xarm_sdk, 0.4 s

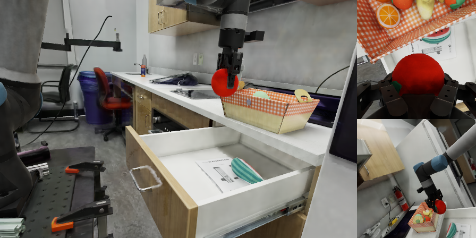R 604 73 333, -2 1 -100, -23 -97 -1, 66. Camera 223 -466 388, 37 89 -27, 93 -37 5
arm.set_servo_cartesian([603.9, 73.1, 332.7, -179.7, 1.4, -13.1])
arm.set_gripper_position(662)

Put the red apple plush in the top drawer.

arm.set_servo_cartesian([530.2, 82.6, 178.2, -179.9, 0.9, -13.7])
arm.set_gripper_position(263)
